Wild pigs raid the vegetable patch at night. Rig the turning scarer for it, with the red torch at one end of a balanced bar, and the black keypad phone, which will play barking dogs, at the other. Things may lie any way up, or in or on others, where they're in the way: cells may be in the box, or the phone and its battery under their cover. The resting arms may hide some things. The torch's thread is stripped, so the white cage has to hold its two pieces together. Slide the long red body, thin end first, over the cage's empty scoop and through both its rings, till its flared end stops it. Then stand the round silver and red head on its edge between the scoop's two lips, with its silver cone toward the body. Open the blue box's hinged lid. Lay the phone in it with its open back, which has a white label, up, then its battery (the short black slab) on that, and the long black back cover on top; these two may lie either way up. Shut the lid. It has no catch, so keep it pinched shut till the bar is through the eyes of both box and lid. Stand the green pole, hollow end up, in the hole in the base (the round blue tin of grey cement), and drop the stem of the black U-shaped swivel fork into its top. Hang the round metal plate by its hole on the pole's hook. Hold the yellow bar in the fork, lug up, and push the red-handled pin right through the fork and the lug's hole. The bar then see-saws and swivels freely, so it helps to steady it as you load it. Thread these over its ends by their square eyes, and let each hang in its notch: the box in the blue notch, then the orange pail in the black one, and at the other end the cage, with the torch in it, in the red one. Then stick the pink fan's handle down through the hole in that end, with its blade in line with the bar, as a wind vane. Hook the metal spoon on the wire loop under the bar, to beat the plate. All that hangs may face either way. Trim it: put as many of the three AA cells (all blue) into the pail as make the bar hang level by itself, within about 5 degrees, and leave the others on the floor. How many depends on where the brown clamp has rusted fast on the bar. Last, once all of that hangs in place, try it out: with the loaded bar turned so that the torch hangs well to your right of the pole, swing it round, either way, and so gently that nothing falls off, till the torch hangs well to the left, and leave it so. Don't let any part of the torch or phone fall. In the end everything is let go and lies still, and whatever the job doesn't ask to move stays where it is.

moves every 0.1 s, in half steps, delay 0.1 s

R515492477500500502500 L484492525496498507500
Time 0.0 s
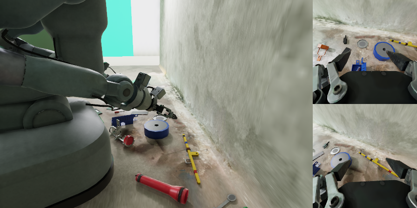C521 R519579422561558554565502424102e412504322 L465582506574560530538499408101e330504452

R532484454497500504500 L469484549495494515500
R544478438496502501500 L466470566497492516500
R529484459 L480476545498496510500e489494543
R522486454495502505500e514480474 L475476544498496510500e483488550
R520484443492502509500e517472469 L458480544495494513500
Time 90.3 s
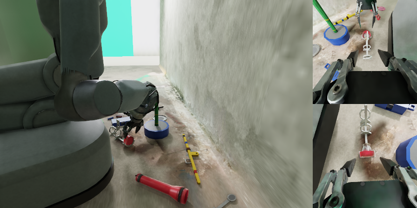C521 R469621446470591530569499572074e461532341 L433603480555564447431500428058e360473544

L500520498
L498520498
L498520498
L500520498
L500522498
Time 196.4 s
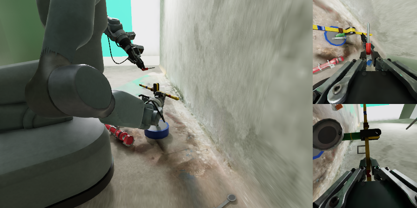C521 R516567467533500594500400500012e461521325 L487538472557569456541429443014e371455551

L479568471
L485564483e522528505
L489556492e516528503
L495544493
L497536495
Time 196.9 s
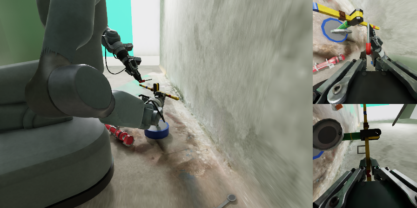C521 R516567467533500594500400500012e461521325 L484552467556570455542429443014e377460553

L495524497
L498520500
L502518500
L504520503
L504520503
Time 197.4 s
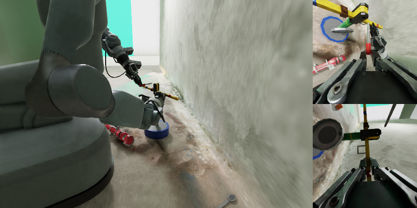C521 R516567467533500594500400500012e461521325 L484557467556569455542429443014e380462553

L504518503
L502518502
L502516500
L500512500
L498506500
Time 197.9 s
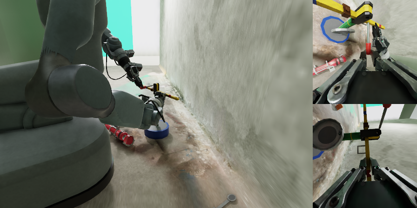C521 R516567467533500594500400500012e461521325 L485561468556570455542429443014e382464554

L498504500
L498504500
hold
L498504500
L498504500
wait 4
L504498501
L509498504
L511498506
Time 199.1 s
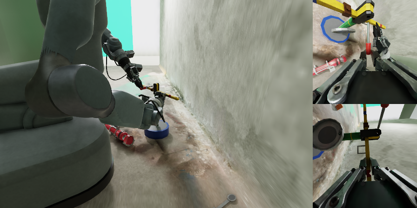C521 R516567467533500594500400500012e461521325 L485561467556570455542429443014e383464554

L514496511
L514496509
L512494509
L511494506
L513496507
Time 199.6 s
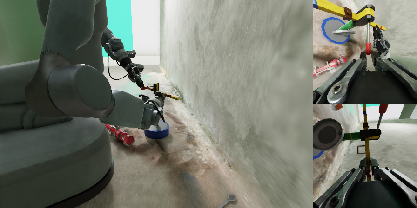C521 R516567467533500594500400500012e461521325 L486562469555570455542430443014e384464554

L512496509
L512496509
L512494509
L513494507
L514496509
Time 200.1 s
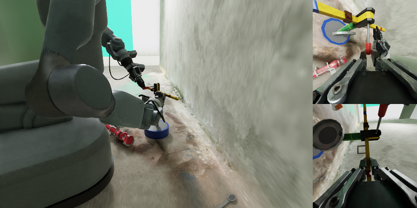C521 R516567467533500594500400500012e461521325 L488562470555570454542429443014e385464554

L512498511
L514496513
L516496513
L516498513
L512496511
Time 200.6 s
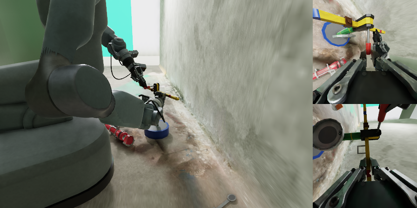C521 R516567467533500594500400500012e461521325 L490561471555570454542429443014e385464554

L514496511
L518496514
L516498512
L516498512
L514496511
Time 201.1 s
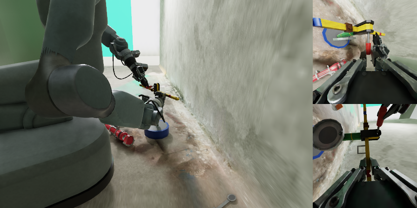C521 R516567467533500594500400500012e461521325 L492561473555570454542429443013e387464555

L516496513
L500500500500500500500
L500500500
hold
hold
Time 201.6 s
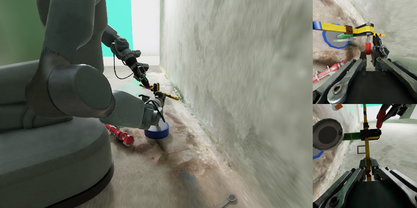C521 R516567467533500594500400500012e461521325 L493561474555570454542429443013e387464555

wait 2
L502498502
L501496504500498500500
L503494505
L503492505500498498500
L507494508
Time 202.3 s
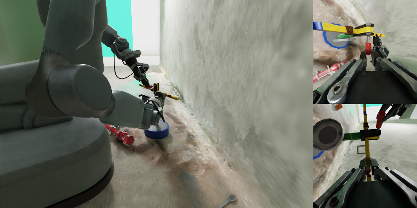C521 R516567467533500594500400500012e461521325 L493561474555570454543429444013e387464555

L512494511
L512496509
L514496511
L516496512
L514496511
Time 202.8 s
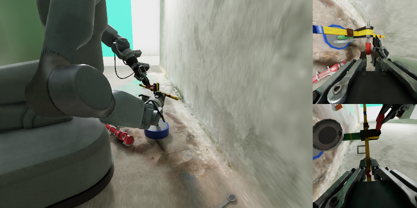C521 R516567467533500594500400500012e461521325 L495561475555570454543429444013e387463555

L509496506
L505496503
L505496503
L505496503
L505496503
L505496503
L504496503
L504498503
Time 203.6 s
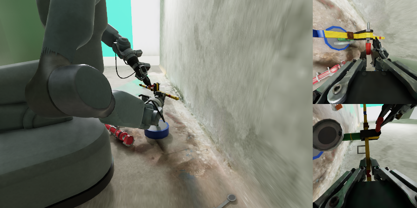C521 R516567467533500594500400500012e461521325 L496561476555570454542429444014e388463555

hold
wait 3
L500498500500498500514
L500498500500500500514
L495500495500502502510
L495502495
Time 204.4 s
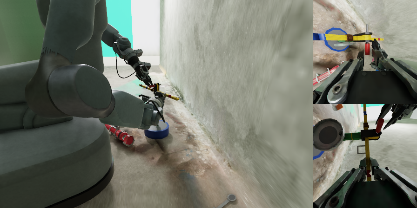C521 R516567467533500594500400500012e461521325 L497560477556569455542429444025e387463555

L495504497
L493504496
L495504497
L478484508
L463466521
L443472519504502503540
L429488508505504505540
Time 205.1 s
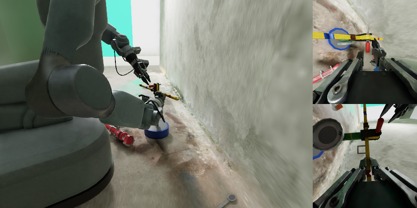C521 R516567467533500594500400500012e461521325 L493556481556570455543430443031e381461554

L448500495501504506540
R502500502500494500490 L450516487503504507531
R505500505500488500490 L436530485506506509520
R511500506500486500490 L421538479506506511510
R509500506500492500490 L448524483500504508500
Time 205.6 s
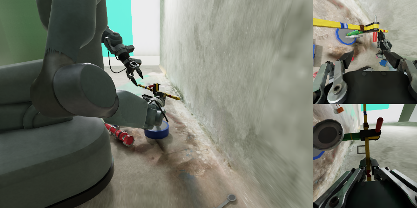C521 R516567468529500596500400500012e463521325 L481557482552574457544434439084e370458551

R507502506500492500490 L448526485502504509500
R505502507500488500490 L437534489506506511500
R511500506500486500490 L423542486505506513500
R507500506500492500490 L450526487502504509500
R505502505500492500490 L449530491502506511500
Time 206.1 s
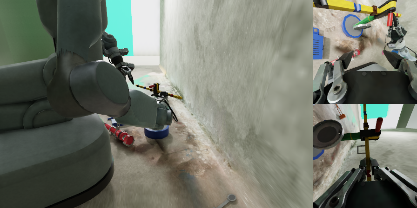C521 R519567469519500598500400500012e470521326 L467565480545580459546441434087e365458549

R503502507500488500490 L440540496506508511500
R511500508498486500490 L429550499509506516500
R507502506498490500490 L451532498504504511500
R507502506500492500490 L457530499504506509500e493508496
R505502507500488500490 L445546509507508514500
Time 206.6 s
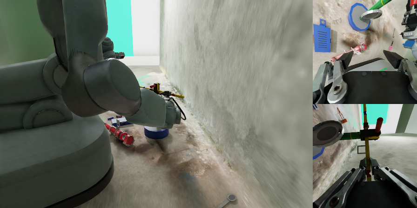C521 R520567471511500599500400500012e475521327 L457572481537585462547447429087e363458548

R508502510500486500490 L438554512509508516500
R507502506500492500490 L460534506506506511500
R505502505498492500490 L460536506506506511500
R502502509500486500490 L454548517509508514500
R510500510500486498490 L444560523510510519500
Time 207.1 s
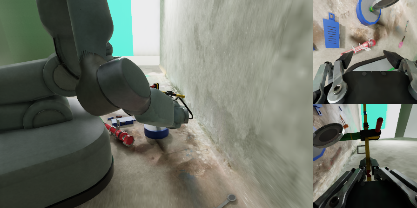C521 R520567472501500600501400500012e480521330 L448581484528590466547457423087e364459548

R509504506498492500490 L463538511506506511500
R503502507500492500490e537490510 L468538516508506512500
R502502509500488500490e548486514 L460550524509510516500
R509504508498486500490 L457560532510510519500
R507502506500492500490 L469540520508506512500
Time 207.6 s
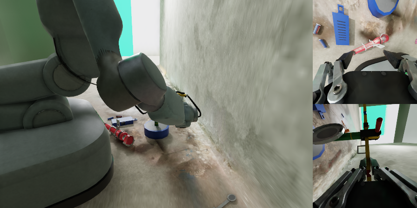C521 R522567474490500599500400500012e489520334 L439594491514595473546470416087e371463551

R504502501 L475538521508506512500e518522502
R498502502e522488501 L475550534509508516500e530530504
Re527484499 L478560545511510517500
L484538529508506512500
L491534531506506511500
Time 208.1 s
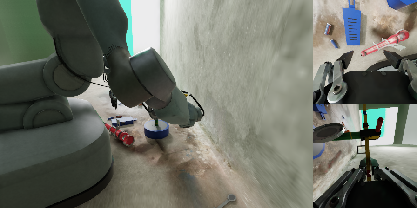C521 R522567475488500599500400500012e494518335 L435604499503598480543481412087e378468552

L496542540507508514500
L503550556511508515500
Re518488500 L510548557512506513500
Re520486500 L519544557510506512500
L521542557510506512500
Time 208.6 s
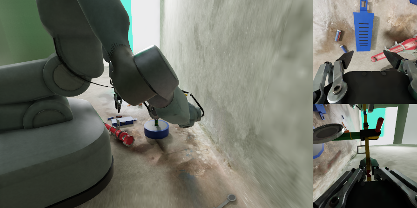C521 R522567475488499599500400499012e496517335 L437614510492599488539492408087e390474553

L511526537507504508500
L522520523503502505500e553504499
L530522514503504507500e566504497
Re514490501 L536522522505504505500
Re516488501 L515516515
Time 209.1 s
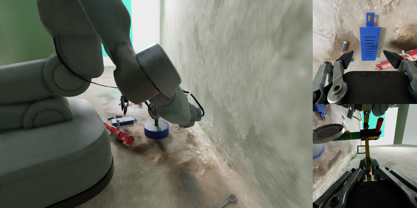C521 R522567475487500599500400500012e497516335 L446621519486599493536498407087e405477553

L511512506
L513508497e542496496
L513508495e546492495
L508506502
L504506503
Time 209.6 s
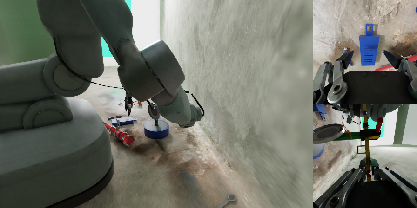C521 R522567475487500599500400500012e499514335 L451624520485599494536499407087e414477552

L504506499
Re512492500 L505506497e532494494
Re514490501 L507506495e538490494
L500504502
L493504503
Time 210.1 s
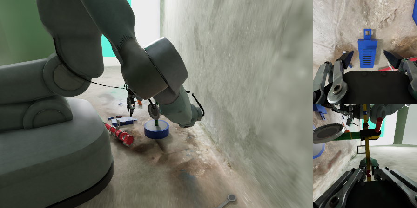C521 R522567475487500599500400500012e501513335 L455624520485599494536499407087e420476551

L490502498
L491502496
L490502498
L490502498
L491502496
L489502496
L488502498
L490502498
L491502496
L489502496
L488502498
L488502498
L489502496
L489502496
L488502498
L488502498
L489502496
L489502496
L488502498
L488502498
L489502496
L489502496
L490502498
L488502498
L487510495
L485518495499502504500
L483524494
L480524496e524506491
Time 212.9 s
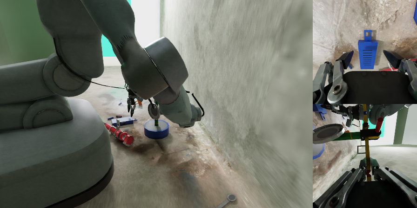C521 R522567475487500599500400500012e501513335 L456625520485599494536500407087e421477550

L478524495499504504500e526502491
L480522498501504504500
L485522501
L482518496
L482516496
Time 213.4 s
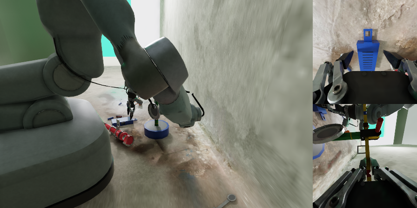C521 R522567475487500599500400500012e501513335 L454631519484599494535500406087e426479548

L484518497e522502492
L484520497e526502491
L485516501
L487516501
L486516497
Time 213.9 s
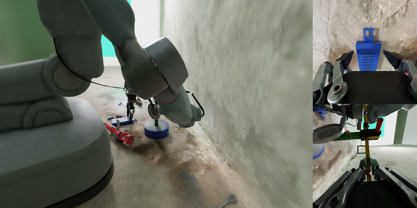C521 R522567475487500599500400500012e501513335 L454634519484599494535500406087e429480547

L482512496499502504460
L486506497499502504460
L486504497500502502460
L486504497500502502460
L486504497500502502460
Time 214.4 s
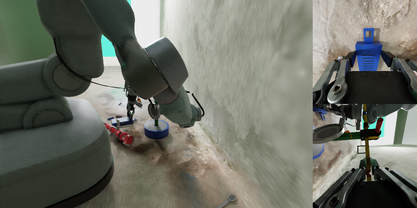C521 R522567475487500599500400500012e501513335 L453635519483598494535500406067e429480546

L486504497500502502460
L486504497
L486504497
L486504497
L486504497
L486504497
L486504497
L486504497
L486504497
L486474497
L488446498498500500490
L498416498492498488490
L505402497486496481490
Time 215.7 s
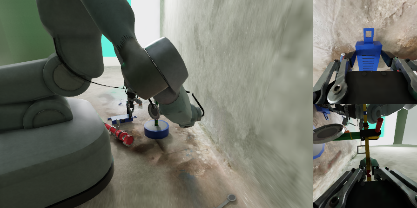C521 R522567475487500599500400500012e501513335 L454628520486599493535498406067e424475549

L507396497483494474490
L513396497482494470490
L511404494482494468490
L511412494485494466490
L508424491487494467490
